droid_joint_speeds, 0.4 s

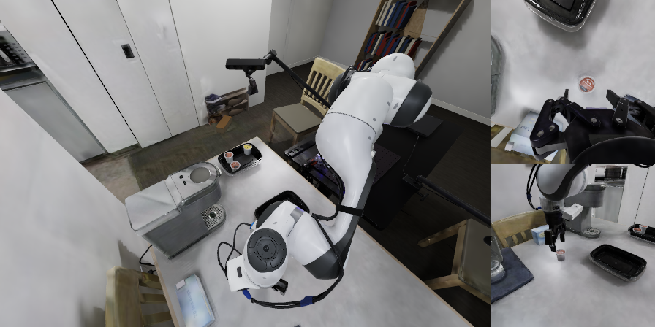R joints 5 51 7 -75 -5 123 -9, 719 123 72, -5 0 -100, -34 94 1, 88. Camera 822 175 746, -40 -52 -75, -79 61 0

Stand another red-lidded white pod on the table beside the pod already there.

[-0.28, -0.75, 0.05, -1.16, 0.01, 0.43, -0.58, 0.00]
